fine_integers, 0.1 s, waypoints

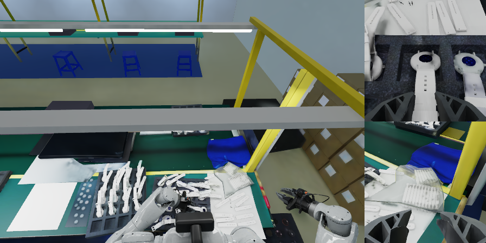R 257 -511 273, 72 39 -57, 49 -87 3, 32. L 258 -46 55, -6 -70 -72, -100 8 1, 19. Camera -82 51 1178, 71 -3 -71, -3 -100 1
25683,-51130,27311,-25248,-6844,-13290,3209,25768,-4590,5518,16855,-18254,6787,1924

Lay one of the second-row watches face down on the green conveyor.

25684,-51130,27312,-25248,-6844,-13290,3167,25858,-4487,7216,16941,-18237,6797,0
